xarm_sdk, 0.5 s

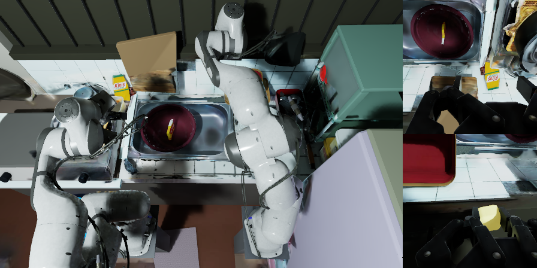R 701 -81 527, 40 11 -91, -3 99 11, 37. L 348 359 512, 49 2 -87, 1 100 2, 89. Camera -194 -25 1369, 48 2 -88, 1 -100 -1
right.set_servo_cartesian([700.7, -81.1, 527.0, 173.3, 23.6, 179.1])
right.set_gripper_position(353)
left.set_servo_cartesian([348.5, 359.1, 512.2, 178.6, 29.6, 178.9])
left.set_gripper_position(849)

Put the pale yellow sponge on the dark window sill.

right.set_servo_cartesian([717.8, -87.7, 524.0, 175.2, 23.1, 179.1])
right.set_gripper_position(4)
